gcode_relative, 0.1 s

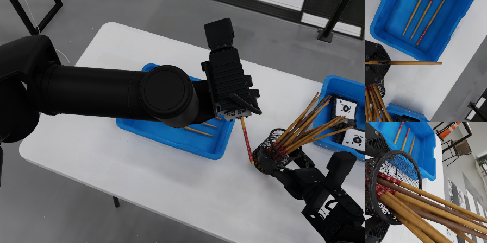R 515 -55 94, 64 66 -41, 55 -75 -36, 86. L 502 65 252, 43 -8 -90, 47 -83 30, 6. Camera 136 43 835, 42 18 -89, 40 -92 0

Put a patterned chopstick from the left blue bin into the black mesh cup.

T1 G91 G1 X0.0 Y0.0 Z0.0 A0.0 B0.0 C0.0 S44.7
T2 G91 G1 X2.3 Y-21.3 Z8.8 A2.6 B-3.1 C-6.7 S0.0
